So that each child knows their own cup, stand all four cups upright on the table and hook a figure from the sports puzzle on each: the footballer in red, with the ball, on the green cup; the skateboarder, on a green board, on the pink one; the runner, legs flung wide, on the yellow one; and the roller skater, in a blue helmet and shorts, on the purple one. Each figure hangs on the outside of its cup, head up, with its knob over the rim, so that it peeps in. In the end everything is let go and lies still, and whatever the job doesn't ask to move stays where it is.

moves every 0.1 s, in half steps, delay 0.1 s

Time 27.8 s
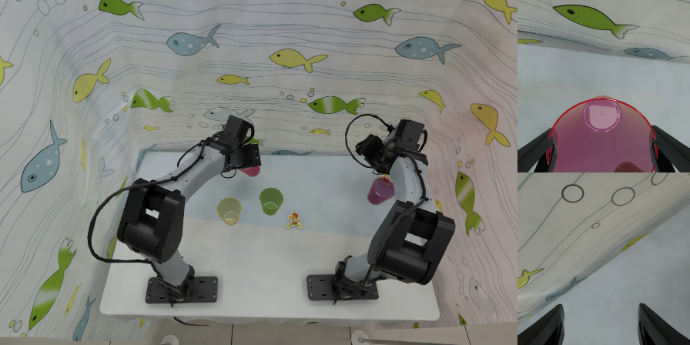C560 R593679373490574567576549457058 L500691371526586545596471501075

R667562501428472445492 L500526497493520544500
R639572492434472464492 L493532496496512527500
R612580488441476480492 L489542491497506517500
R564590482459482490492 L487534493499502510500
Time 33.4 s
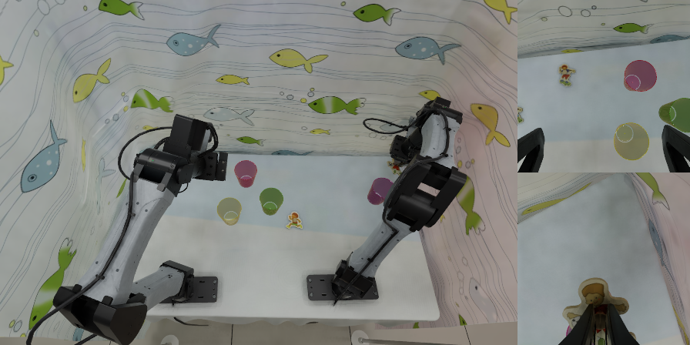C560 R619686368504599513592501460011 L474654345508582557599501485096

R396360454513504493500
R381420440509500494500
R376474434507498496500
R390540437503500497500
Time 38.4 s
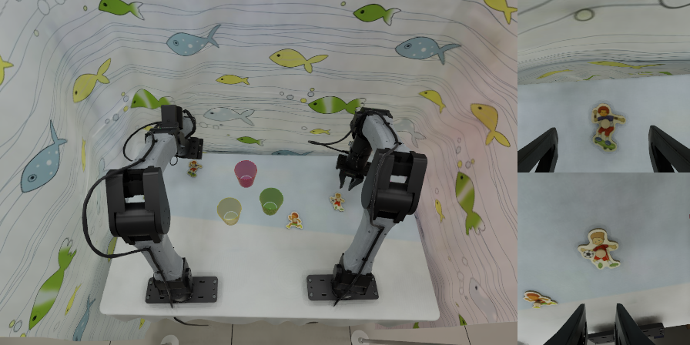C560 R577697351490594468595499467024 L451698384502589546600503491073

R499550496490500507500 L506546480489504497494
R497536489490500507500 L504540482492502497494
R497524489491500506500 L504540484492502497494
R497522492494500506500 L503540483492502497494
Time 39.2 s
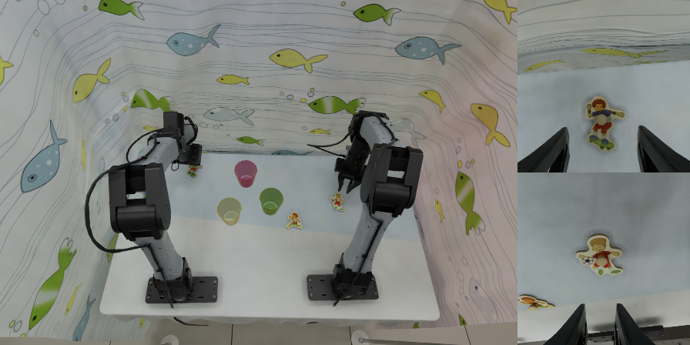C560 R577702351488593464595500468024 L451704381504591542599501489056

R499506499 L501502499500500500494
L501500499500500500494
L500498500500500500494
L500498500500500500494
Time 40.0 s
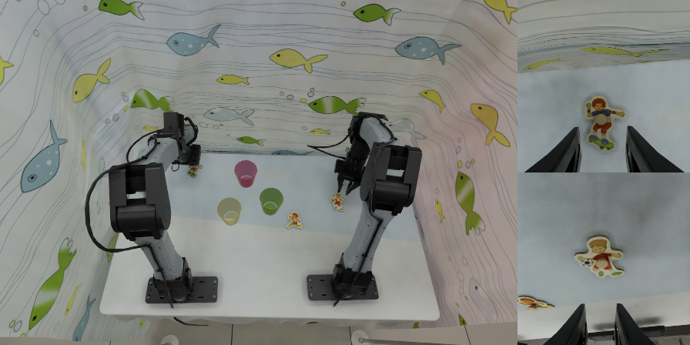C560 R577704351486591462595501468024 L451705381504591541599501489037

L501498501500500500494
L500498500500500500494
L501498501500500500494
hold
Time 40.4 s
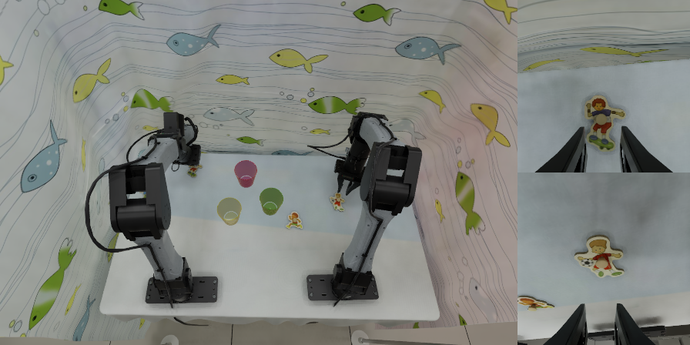C560 R577704351486591462595501468024 L451705381504591541599501489028

hold
hold
hold
R501520493499498501500
R500542486496498501500
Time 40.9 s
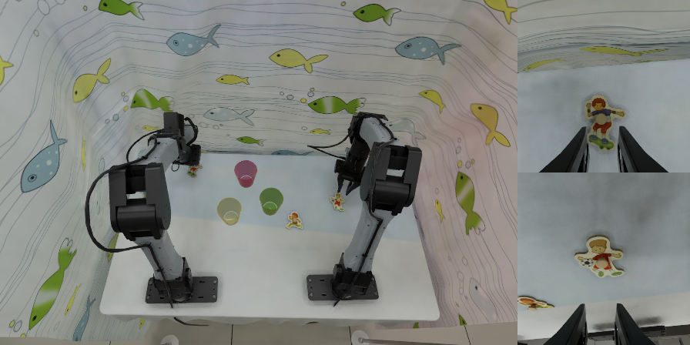C560 R577704351486592462595501468024 L451705381504591541599501489026

R499562484
R499568484496498501500 L499498501
R500556492 L499498501
R500542494500498500500
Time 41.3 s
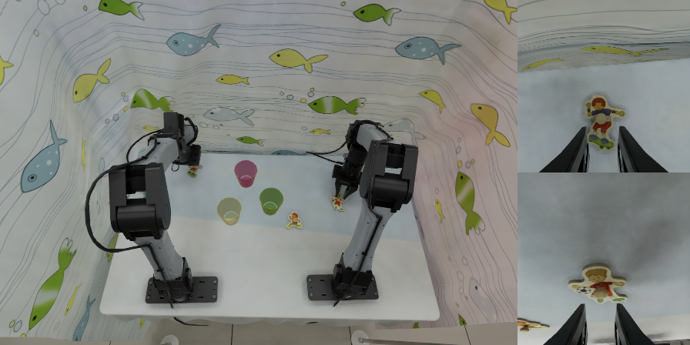C560 R577713351486592462595501468024 L451705381504591541599501489026

R500524494
R499512490
R499506490
R499504493
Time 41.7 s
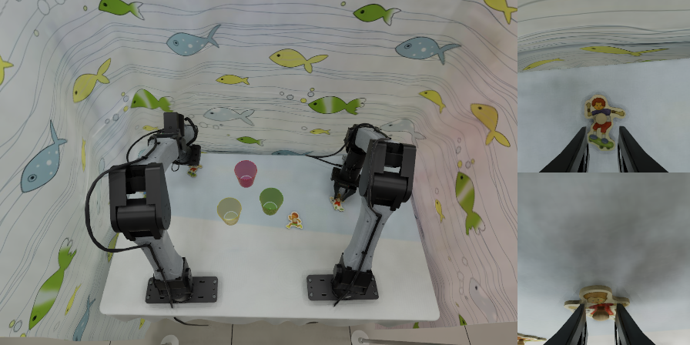C560 R577717351486592463595501468024 L451705381504591541599501489026

R499504493500498500495
R499504493500498500495
R499502493499498501494
R500502494500498500494
R499502496500498500494
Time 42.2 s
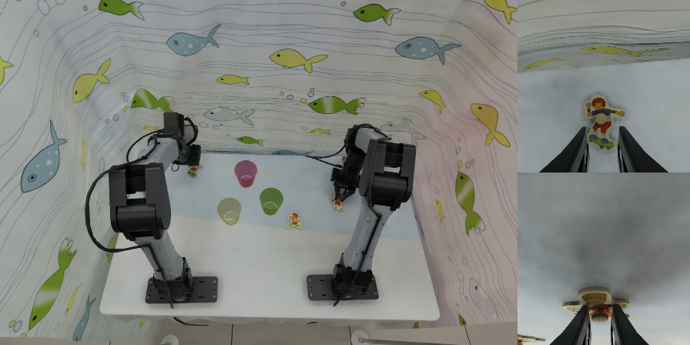C560 R577717350486592463595501468018 L451705381504591541599501489026

R496502496500498500494
R497500494499498501495
R497500494499500501495
R499502496500498500495
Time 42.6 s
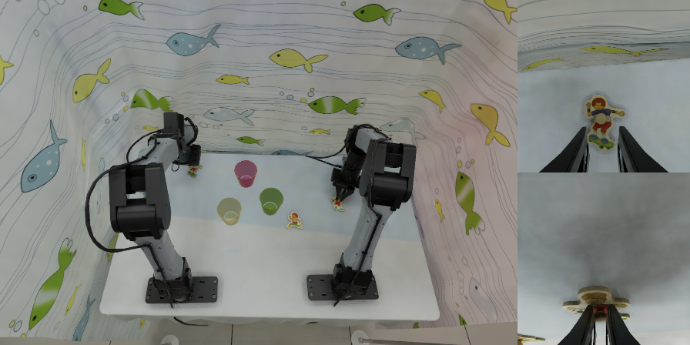C560 R577717350486592463595502468012 L451705381504591541599501489026

R497502497500498500495
R499500496497500500495
R500500497499500499507
hold
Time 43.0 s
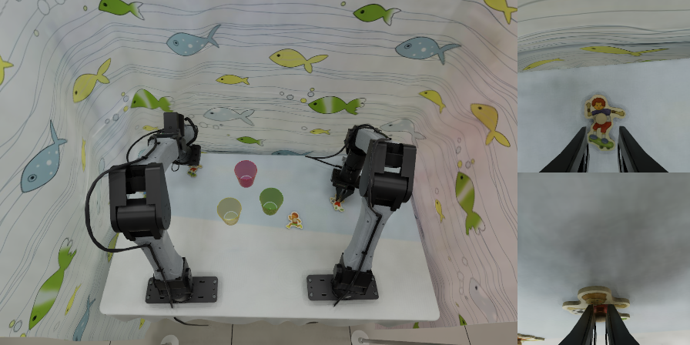C560 R577717350486592463595502468011 L451705381504591541599501489026

hold
hold
R499470499506498500500
R494440500513496499500
R462408490531490497500
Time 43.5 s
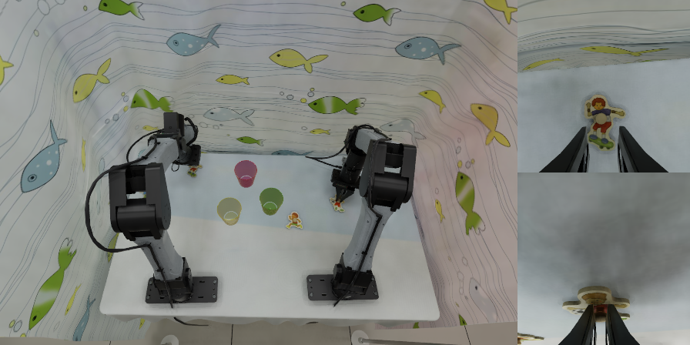C560 R577717349486591462595502468011 L451705381504591541599501489026

R429382486550484496500
R398378485566478496500
R387390488574478498500
R388406487575480496500
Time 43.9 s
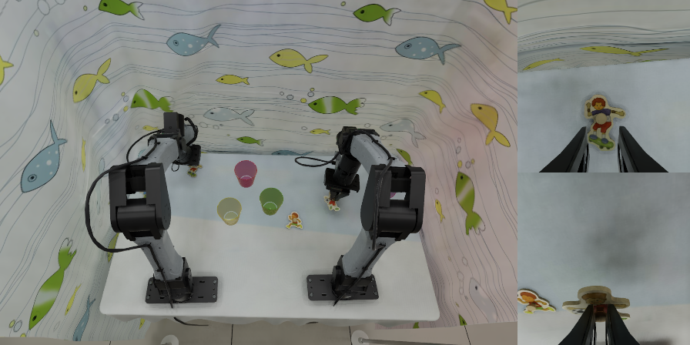C560 R566701344492599486598505481011 L451705381504591541599501489026

R394414487575480493500
R401414491576482492500
R407414494579486489500
R397416492576484492500
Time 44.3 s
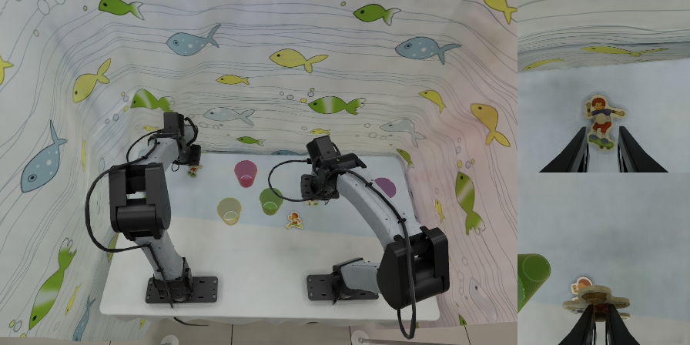C560 R545688341491596528600508504011 L451705381504591541599501489026

R388418490575484493500
R400450487558484499500
R415480485541488502500
R455506497525498503500
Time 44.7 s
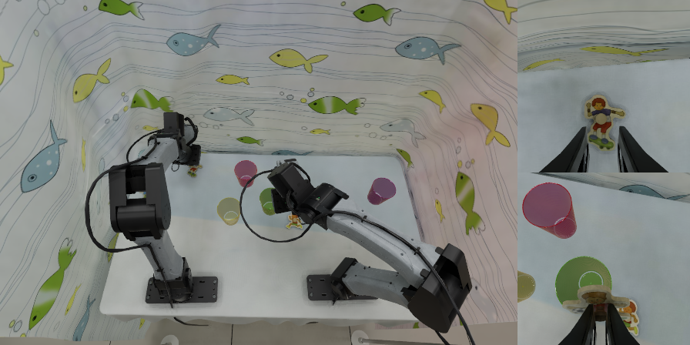C560 R523680336483580557597503525011 L451705381504591541599501489026

R477518508518504504500
R499514513510508501500
R501500507506506500500
R496486507506504503500
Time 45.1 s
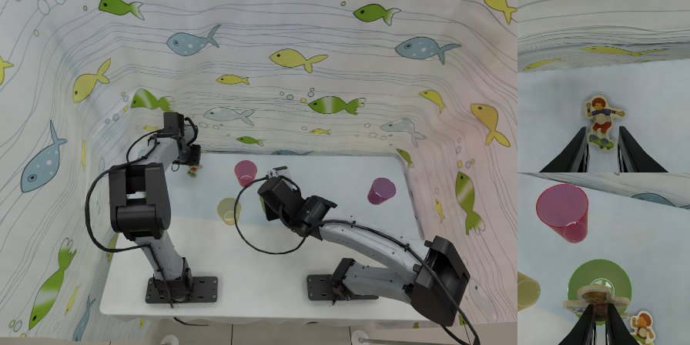C560 R519684335482576562596501527011 L451705381504591541599501489026

R496482507507504504500
R494484506504504504500
R496484504504504504500
R496484504504502504500
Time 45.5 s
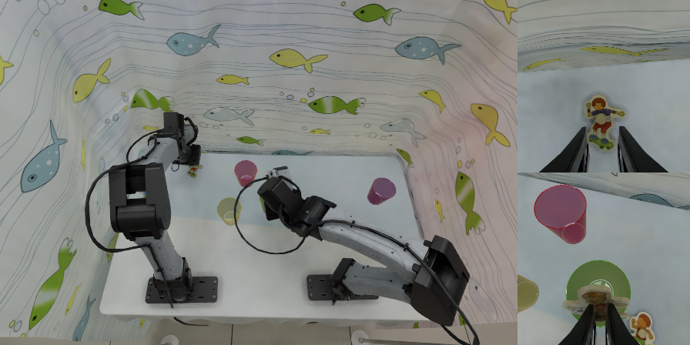C560 R519684336482575563597501526011 L451705381504591541599501489026

R496484504
R496486504
R494486503
R494486503
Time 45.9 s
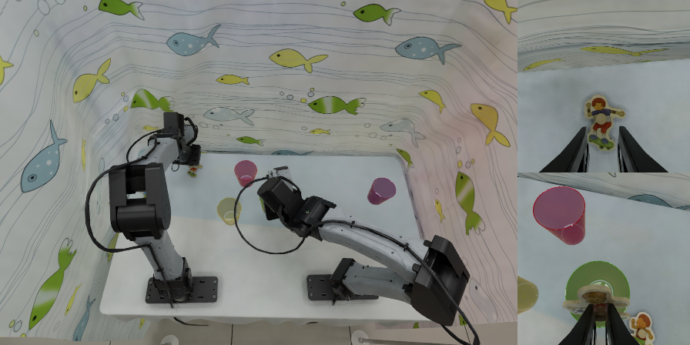C560 R519684336483575564597501525011 L451705381504591541599501489026

R496486504
R496486504
R496488504
R497492503
R499496501
hold
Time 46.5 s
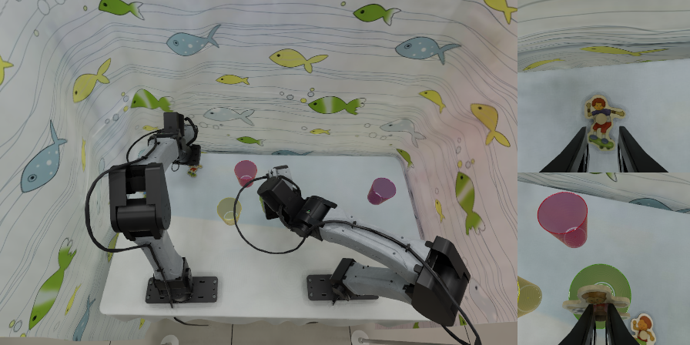C560 R519683336482574565597502525011 L451705381504591541599501489026

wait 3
R506508520511498492500
R511514540524496485500
R503518562537498492500
R498536572540500495500
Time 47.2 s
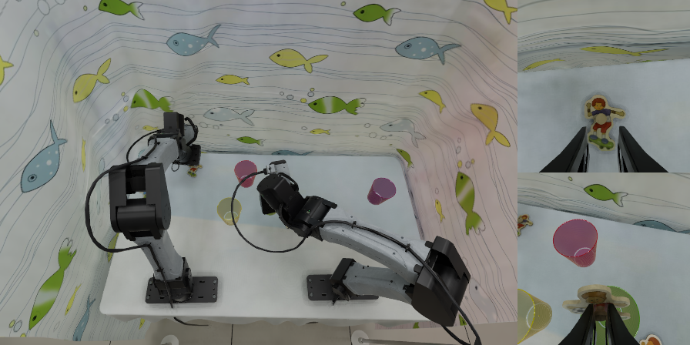C560 R515678341476563573596505527011 L451705381504591541599501489026

R504552558525502492500
R514566537507504484500
R520574511497502483500
R520574500494502486500
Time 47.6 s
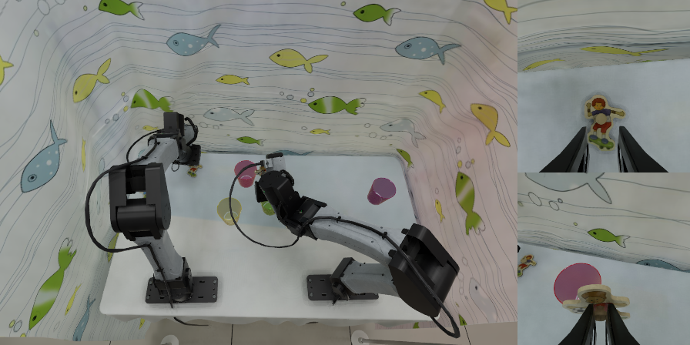C560 R512677351474547584596506527011 L451705381504591541599501489026

R524584487492502486500
R527588482490504484500
R530588473489504486500
R528584466490502487500
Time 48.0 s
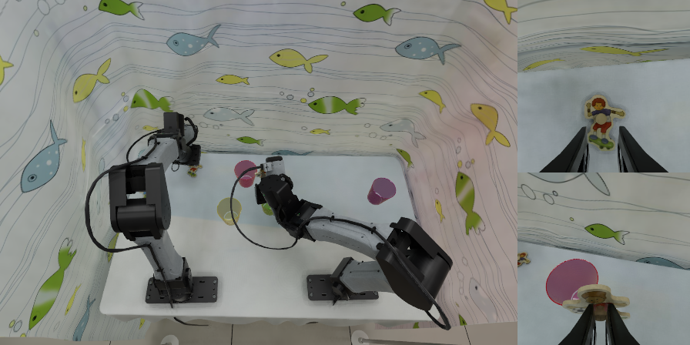C560 R512682352474546585596505526011 L451705381504591541599501489026

R524578468492502489500
R519574468490500490500
R517566475492500491500
R517558480492500491500
